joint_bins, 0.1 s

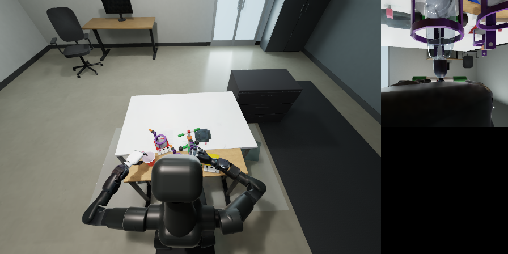R joints -42 -47 50 -13 -120 2 -26, 452 -61 202, 85 42 -33, -44 90 0, 57, tips -55 85 167, -60 158 180, -50 91 113, -69 94 108, -86 95 101. L joints -10 60 -4 -20 25 -3 -22, 406 312 137, 24 -17 -96, 85 -44 29, 44, tips -5 113 152, -4 178 160, 16 107 102, 27 112 103, 43 113 105. Camera -95 -35 1141, 63 1 -78, 2 -100 0

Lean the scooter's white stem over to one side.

128 128 128 129 128 128 128 190 128 128 128 128 128 128 128 128 128 128 128 128 128 128 128 128 128 128 128 128 128 128 146 128 128 128 128 128 128 128 128 128 128 128 128 128 128 128
